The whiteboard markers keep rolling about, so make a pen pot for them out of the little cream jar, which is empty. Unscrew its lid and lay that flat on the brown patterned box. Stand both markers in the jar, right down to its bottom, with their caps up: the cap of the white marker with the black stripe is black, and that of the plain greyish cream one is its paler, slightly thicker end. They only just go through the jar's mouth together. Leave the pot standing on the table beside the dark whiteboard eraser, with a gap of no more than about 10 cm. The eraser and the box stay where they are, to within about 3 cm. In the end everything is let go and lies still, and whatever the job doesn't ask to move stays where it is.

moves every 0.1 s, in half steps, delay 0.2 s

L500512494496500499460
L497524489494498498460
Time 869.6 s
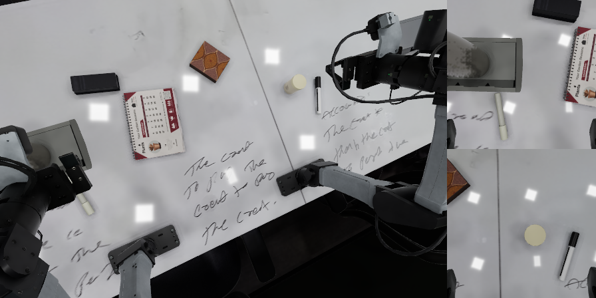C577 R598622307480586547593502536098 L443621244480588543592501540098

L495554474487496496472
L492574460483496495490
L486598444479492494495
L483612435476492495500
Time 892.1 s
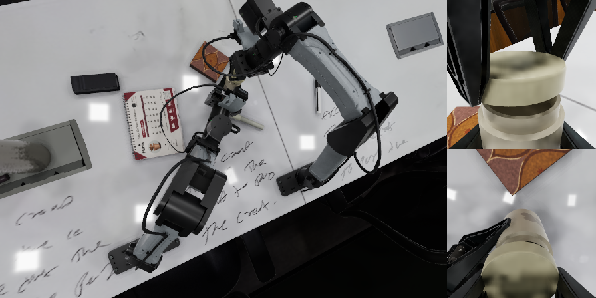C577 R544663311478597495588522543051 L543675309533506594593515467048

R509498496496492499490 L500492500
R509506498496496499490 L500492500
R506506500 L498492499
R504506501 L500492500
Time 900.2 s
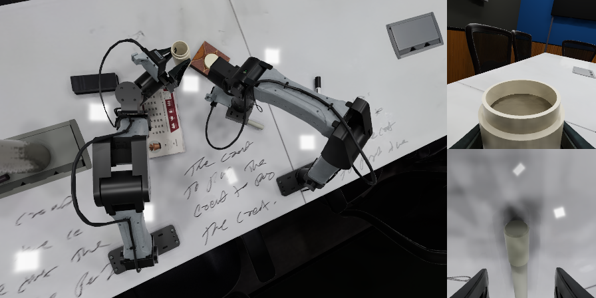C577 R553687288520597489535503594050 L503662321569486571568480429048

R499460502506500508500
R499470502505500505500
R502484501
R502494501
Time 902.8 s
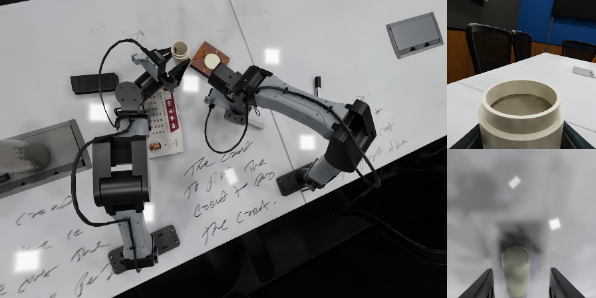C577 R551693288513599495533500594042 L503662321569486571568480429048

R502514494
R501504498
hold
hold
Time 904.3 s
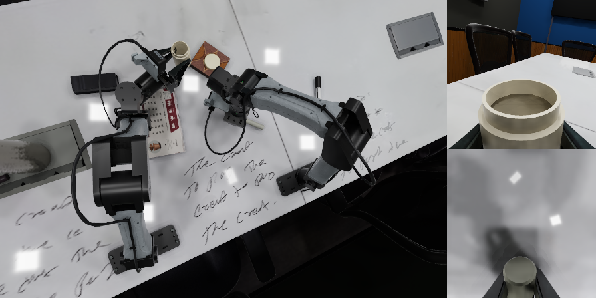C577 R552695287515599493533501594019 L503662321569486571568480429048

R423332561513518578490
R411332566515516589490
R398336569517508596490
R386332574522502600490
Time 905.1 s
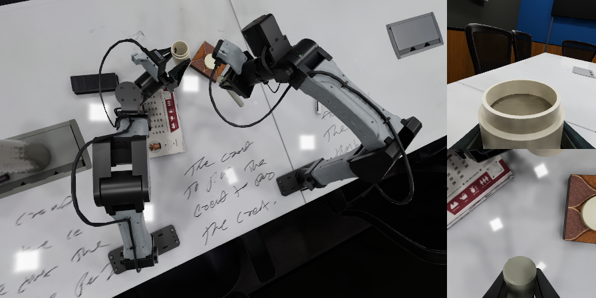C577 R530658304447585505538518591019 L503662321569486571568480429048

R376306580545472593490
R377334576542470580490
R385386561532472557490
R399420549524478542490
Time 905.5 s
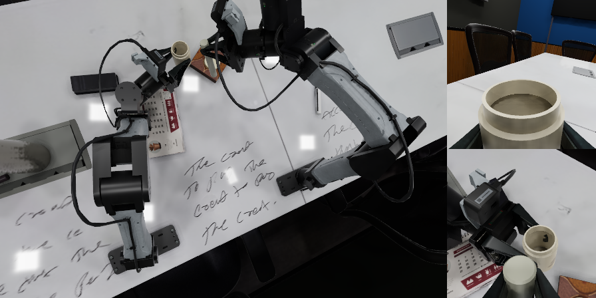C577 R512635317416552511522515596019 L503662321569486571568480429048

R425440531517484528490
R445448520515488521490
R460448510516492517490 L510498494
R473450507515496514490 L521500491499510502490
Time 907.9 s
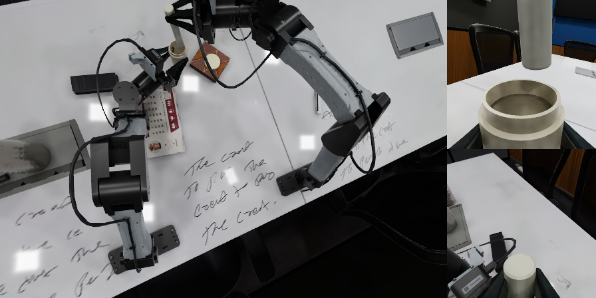C577 R494626325405532504507508599019 L501662321569486571569480430048

R500488500 L504498499
R500488500
R500488500
R500490500
R500494500
R499496502
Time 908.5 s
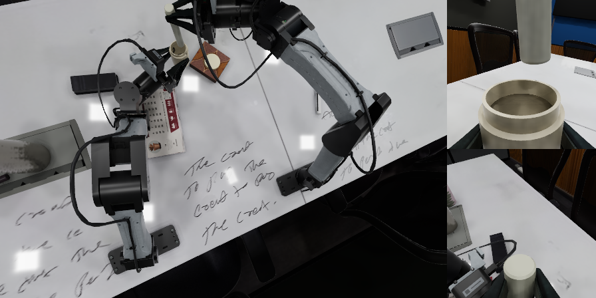C577 R494625325405532504507508599019 L502662321569486571569480430048

hold
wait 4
R498502501
R497508503501500502490
R497522503500500506490
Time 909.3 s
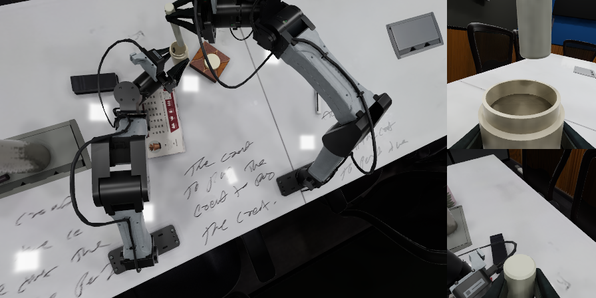C577 R494625325405531504507507600019 L502662321569486571568480430048

R499540502499500510490
R504564499497500510490
R505570497499500512490
R504564495501498513490
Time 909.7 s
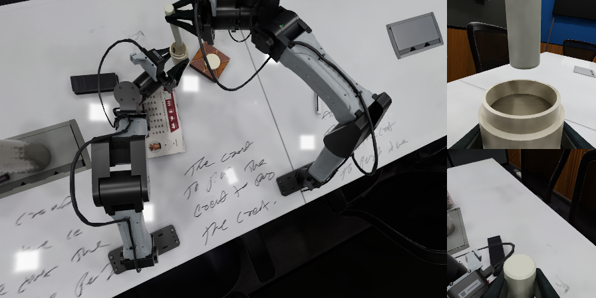C577 R494628326404529505508507599019 L502662321569487571568479430048

R504554493503498511490
R500542494506496510490
R497540495504496507490
R495532496502496507490
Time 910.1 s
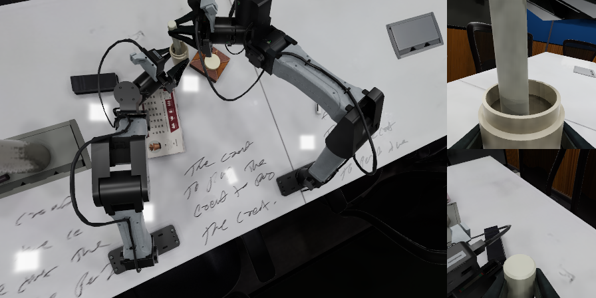C577 R496641325404526506509508599019 L502662321569487571568479430048

R495536496
R495536495
R495540495495496496490
R497542495493496496490
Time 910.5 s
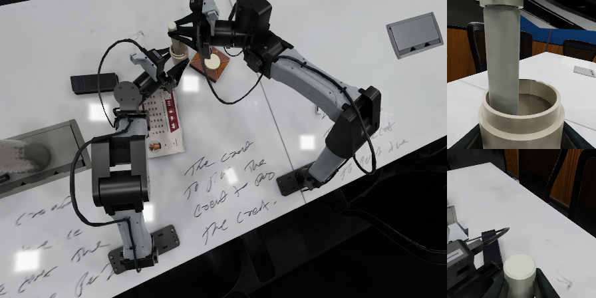C577 R495640326402521507508505600019 L502662321569487571568479430048

R497542495493496496490
R497542495493496496490
R497544495493498494490
R497544497493498494490
R499540498493498494490
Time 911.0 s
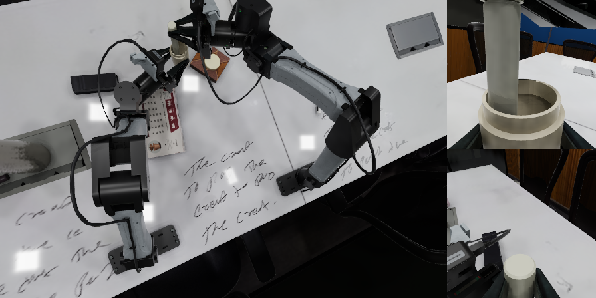C577 R495640325402520507508505600019 L502662321569487571568479430048

R497528497495498496490
R499512498
hold
hold
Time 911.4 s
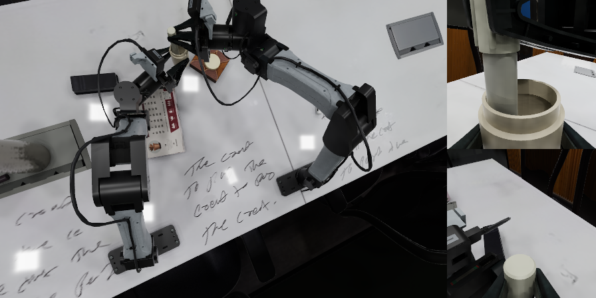C577 R495646325403523505507508599019 L502662321569487571568479430048

hold
R501498498500500500525
R500498500500500500525
R500498500500500500521
hold
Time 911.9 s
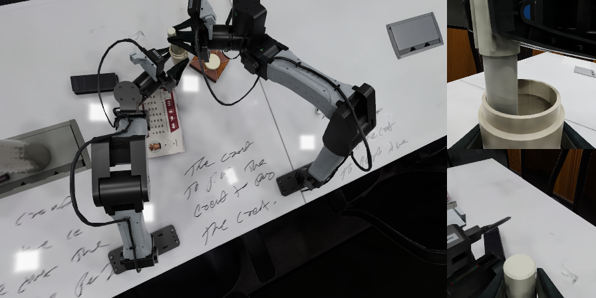C577 R495646325403523505507508599043 L502662321569487571568479430048

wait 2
R506496500
R515492500
R532486497
R551476498
R582468498501508498500
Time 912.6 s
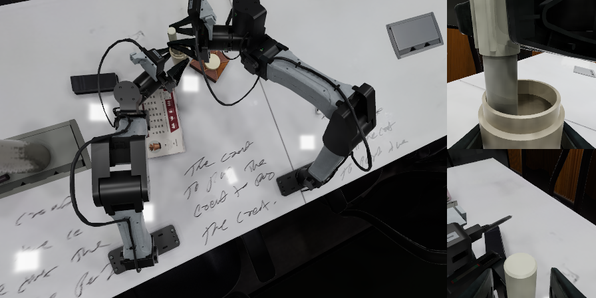C577 R496647325403523505507509599043 L502662321569487571568479430048

R601454497501512496500
R624466495497522489507
R636484496491532481507
R652516497483542472500
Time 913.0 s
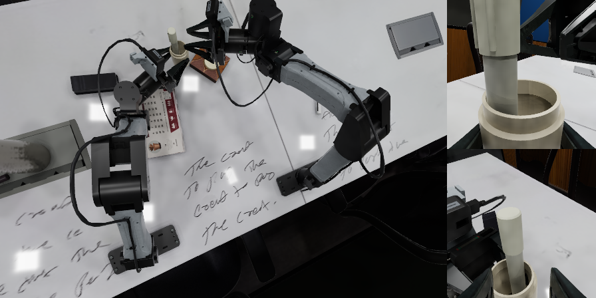C577 R510646326404527510514512598046 L502662321569487571568479430048

R662538502479550465500
R669550506473556461500
R671556504472558459500
R674560503469558456500
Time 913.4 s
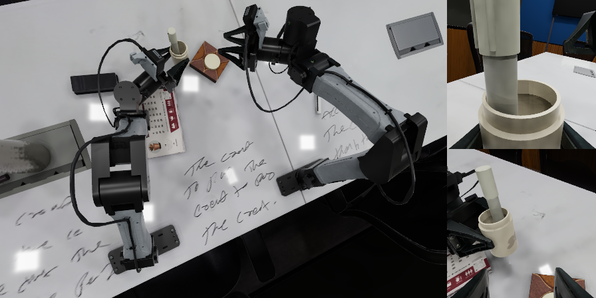C577 R535650326413541527537519591049 L502662321569486571568479430048

R675562499467558455500
R678564496465558455500
R680566488463556454500
R681566484460556456500
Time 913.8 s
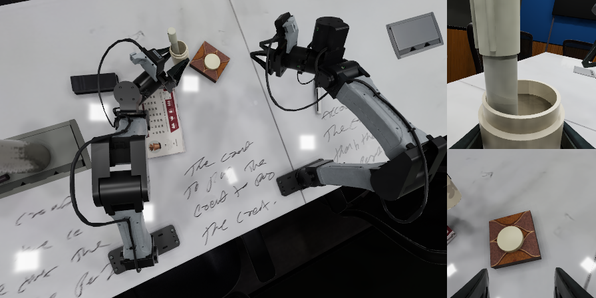C577 R562658328434561543566522571049 L502662321569486571568480430048

R680564482458554457500
R680558482458552457500
R677554483457550459500
R676552487455548460500
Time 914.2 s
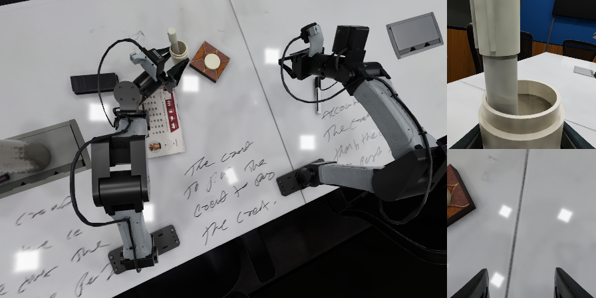C577 R586667328457578545586520547049 L502662321569486571568480430048

R673554484451546461500
R657548481454540464500
R641540479457534469500
R605526475465524476500
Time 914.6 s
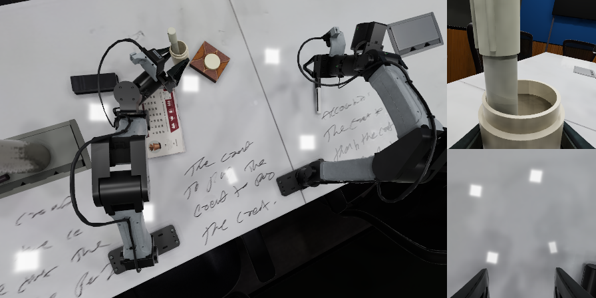C577 R617677329485593533598511514049 L502662321569486571568480430048

R577514478472516482500
R543502479481508486500
R522496481486502490500
R513494483491500493500
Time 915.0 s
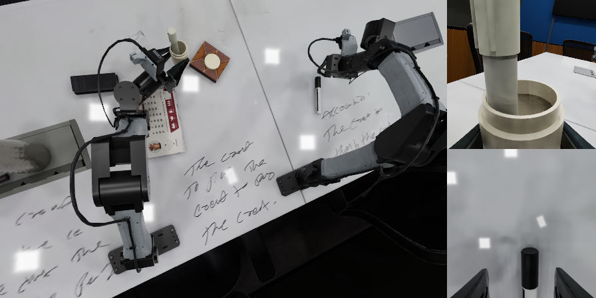C577 R629681328495597523600504502049 L502662321569486571568480430048

R510494486493500494500
R510492488493500494500
R510492488493500494500
R508492492495500496500
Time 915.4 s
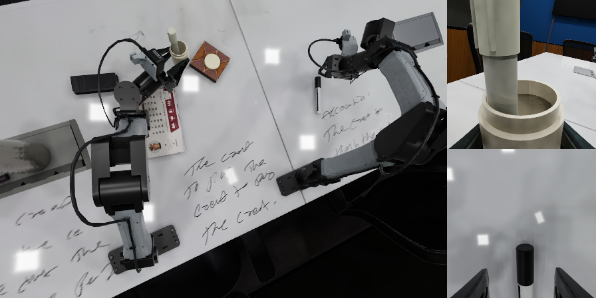C577 R630682327497598520600503501049 L502662321569486571568480430048

R505496495
R503498497
hold
hold
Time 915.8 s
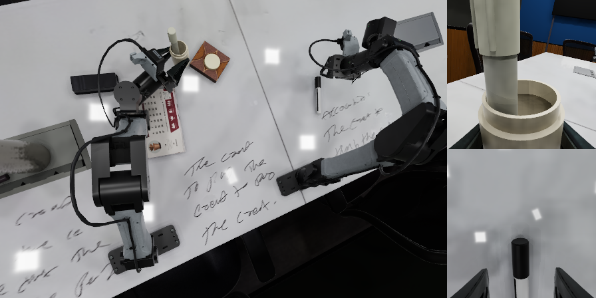C577 R631681326498598518600501501049 L502662321569486571568480430048

hold
hold
R500510500500500500492
R500518500500500500492
R498540499500500500495
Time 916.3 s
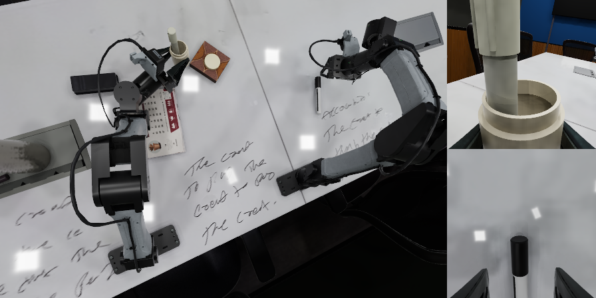C577 R631680326499598518600501501048 L502662321569486571568480430048

R497560497
R496576493
R495578495
R498562501
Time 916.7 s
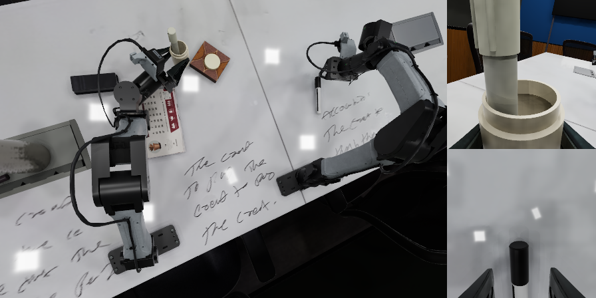C577 R631687325498599516600502501042 L502662321569486571568480430048

R496544505506498500500
R498526508506498500500
R497516503
R496512499
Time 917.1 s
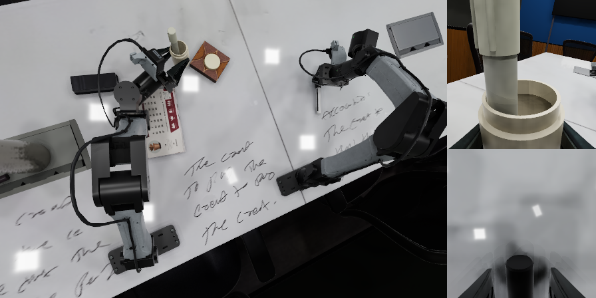C577 R631694325498599517600501502042 L502662321569486571568480430048

R495512495
R494512492
R494512490
R496510493
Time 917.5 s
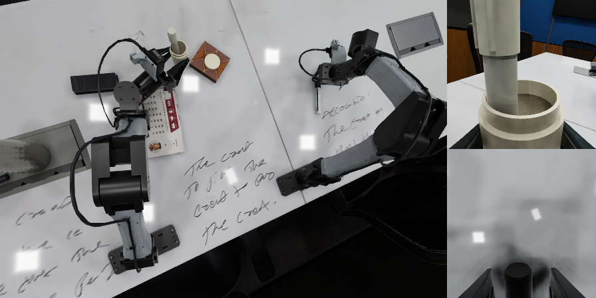C577 R631694326499598518600501502042 L502662321569486571568480430048

R497506497
hold
hold
hold
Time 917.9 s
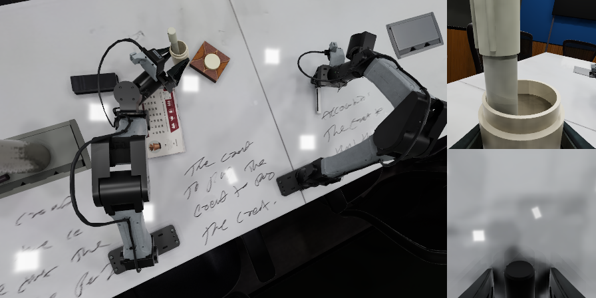C577 R631696325498599517600501502042 L502662321569486571568480430048

hold
hold
R500500500500502500460
R500500500500502500460
R500500500500500500481
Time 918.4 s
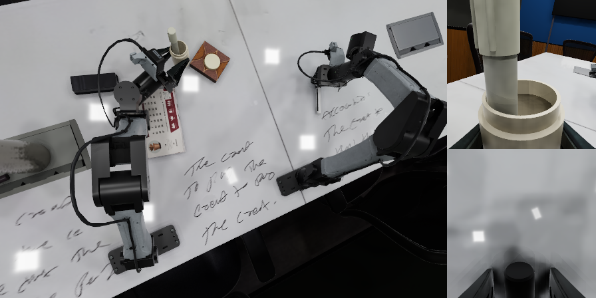C577 R631696325499598517600501502019 L502662321569486571568480430048

R500500500500502500481
R500500500500502500481
R500488500
R500478500
R485450500506498500490
R473422501512494501490
R439388502528488506490
R408368501542480507490
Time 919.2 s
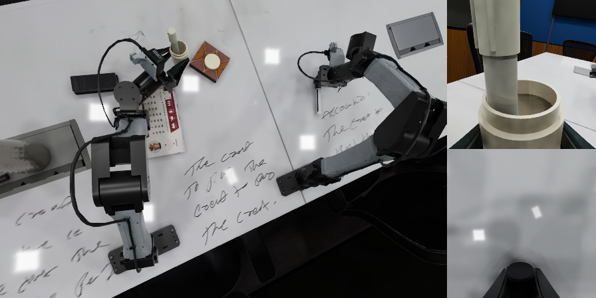C577 R630694324498599517600501503019 L502662321569486571568480430048

R373368496550472516490
R353380490554468521490
R346386494556464528490
R342384500558462531490
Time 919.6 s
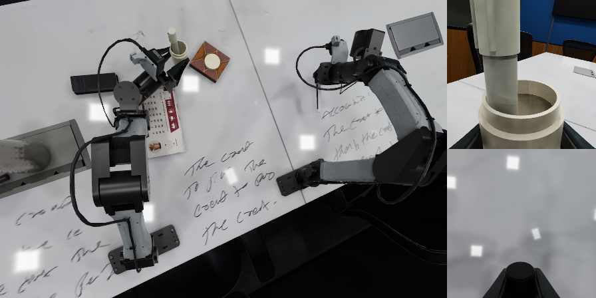C577 R613675322491592537598502518019 L502662321569486571568480430048

R343378506561460536490
R340374507560458539490
R341370505558456543490
R337364504558456545490
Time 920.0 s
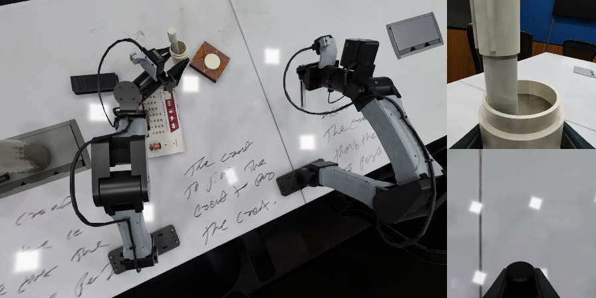C577 R592663320472580553592507538019 L502662321569486571568480430048

R336360500557454549490
R337354498556452551490
R337348496556452553490
R336344494555452555490
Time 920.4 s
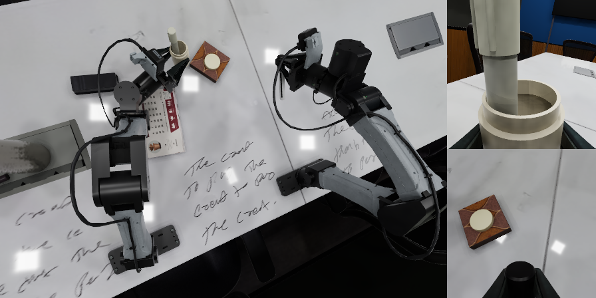C577 R567648319446559560579511561019 L502662321569486571568480430048

R334342493553452556490
R336332492554452559490
R340324493554454561490
R346322492554456561490
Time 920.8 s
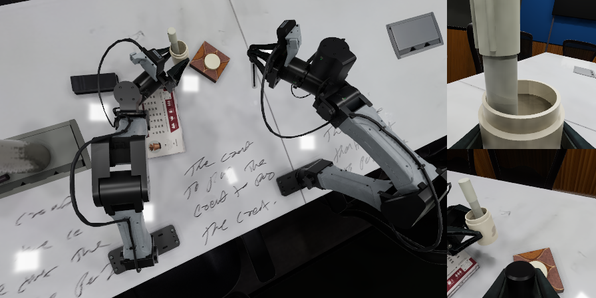C577 R538635318420532550556513582019 L502662321569486571568480430048

R359354500546462552490
R371384508540468544490
R396422517530476533490
R414446519522482525490
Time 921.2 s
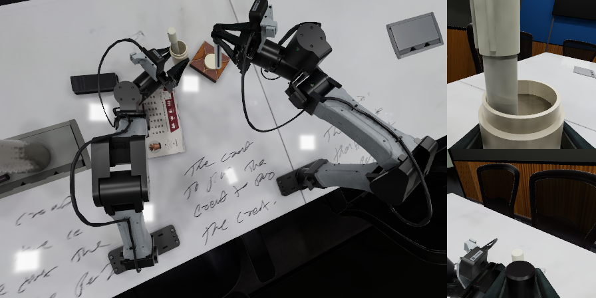C577 R514622320407507536537507593019 L502662321569486571568480430048

R440454514517488519490
R456452509515492519490
R476446497514494516490
R487442494514494516490
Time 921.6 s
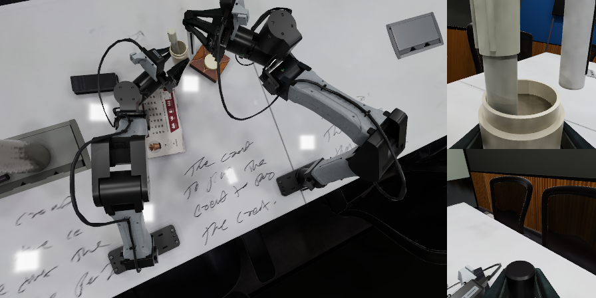C577 R502624324405501531531506595019 L502662321569486571568480430048

R490444491513496514490
R490444491513496514490 L503502497
R490444491513496514490 L503500497
R490444491513496514490 L503502497
R492448492511496513490 L503502497
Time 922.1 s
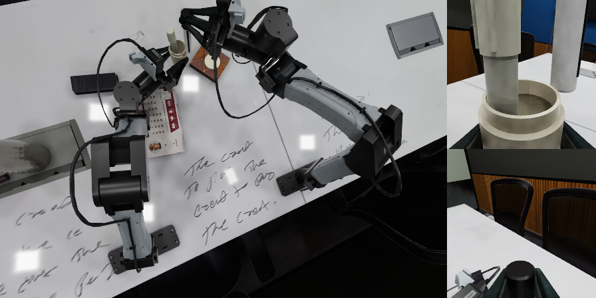C577 R502623325405500531531505595019 L501662321568486572569479431048

R496464493508496508490 L503502497
R502490499
R504506501
R503508503
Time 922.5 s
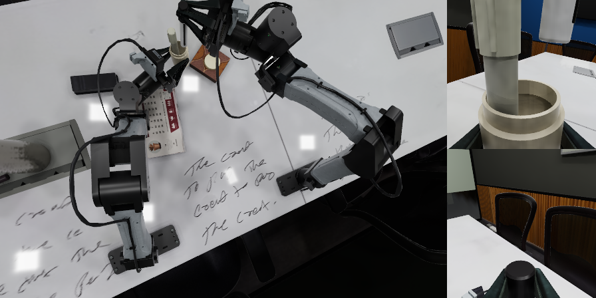C577 R500615323404492528528501596019 L502662321569486571568479430048

R503508503
R503508503
R503508503
R501508502
R500508500
R500506500
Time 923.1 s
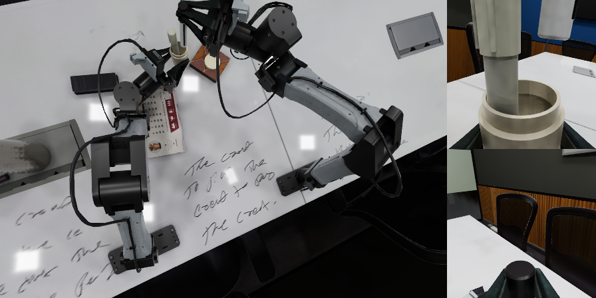C577 R500615323404492528528501596019 L502662321569486571568480429048

R500504500
hold
hold
hold
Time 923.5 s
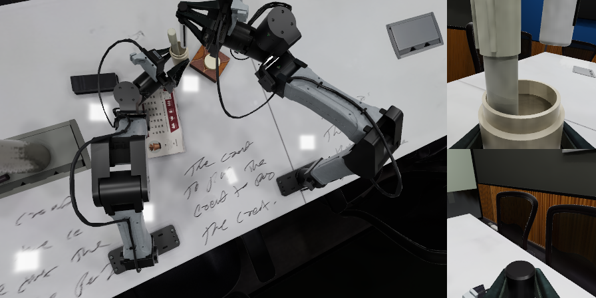C577 R500616323404493528528502596019 L502662321569486571568480429048

hold
R499504502
R499506502
R495516503498500499490
R493524504
R490532507496500499490
R487538509
R490534507
R492526506498502499490
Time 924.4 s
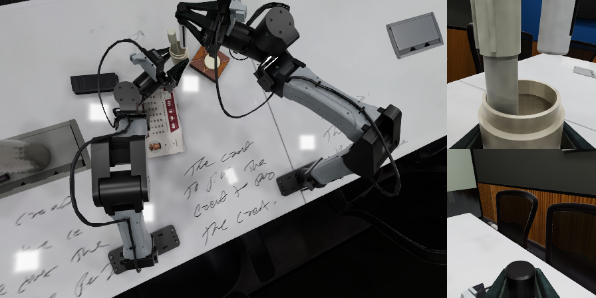C577 R499619324404494528528503596019 L502662321569486571568479430048

R495518503
R496514501
R496514501
R496514501
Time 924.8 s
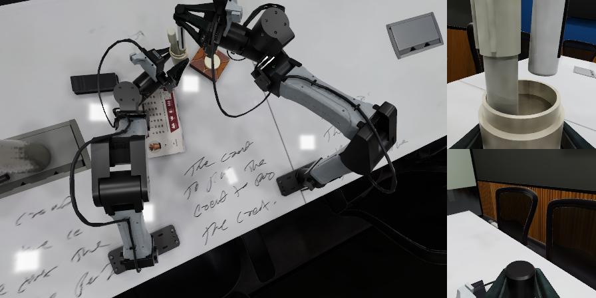C577 R499620324404495528528503596019 L502662321569486571568479430048

R496514501
R496514501
R498510501
hold
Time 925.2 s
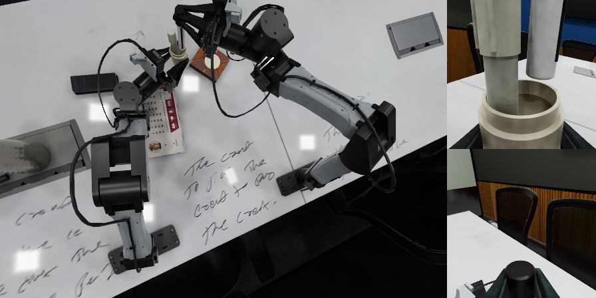C577 R498622324404495528528503596019 L502662321569486571568479430048

hold
hold
hold
hold
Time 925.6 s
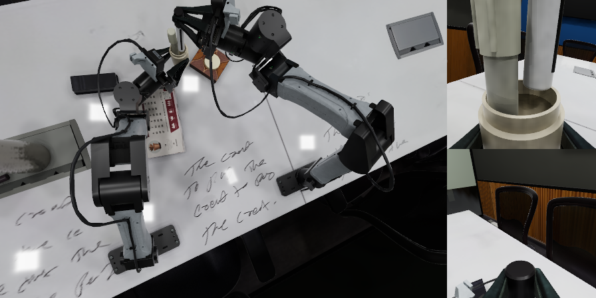C577 R498622324404495528528503596019 L502662321569486571568480430048

hold
R501502498
R501504498
R501514498
R501518496
R501530496
R501540496
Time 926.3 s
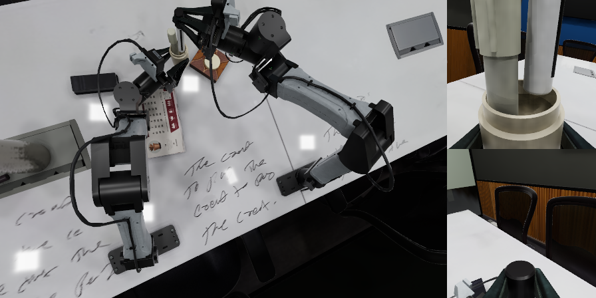C577 R498624324404495528528504596019 L502662321569486571568480430048

R503552497
R505556497
R505548497
R505540497
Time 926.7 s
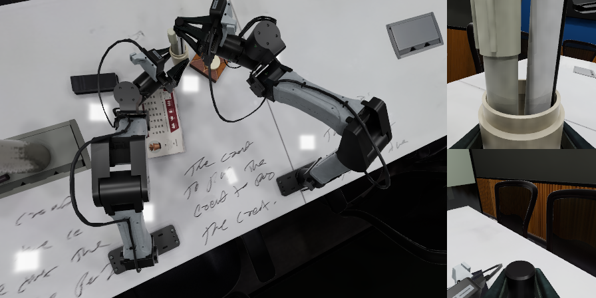C577 R499633323404497528528505596019 L502662321569486571568480430048

R505522497
R504512499
hold
hold
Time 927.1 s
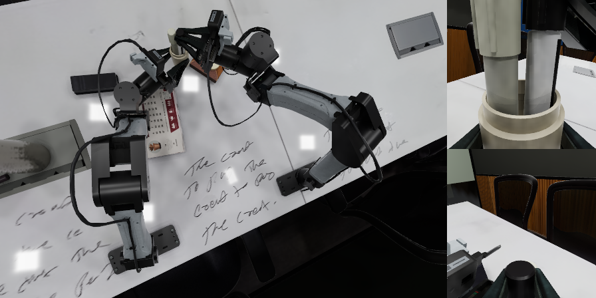C577 R500639323404496529528504596019 L502662321569486571568480430048

hold
hold
hold
hold
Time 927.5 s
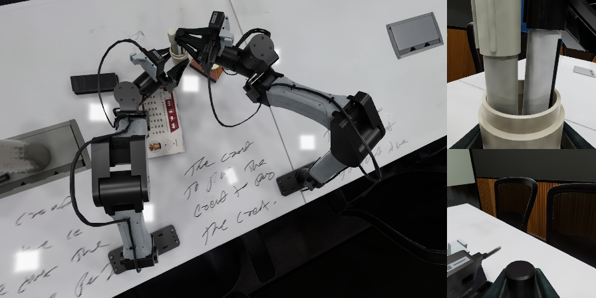C577 R500639323404495528528503596019 L502662321569486571568480430048

R500504500501498498525
R501502498501498498525
R499502498499498498521
hold
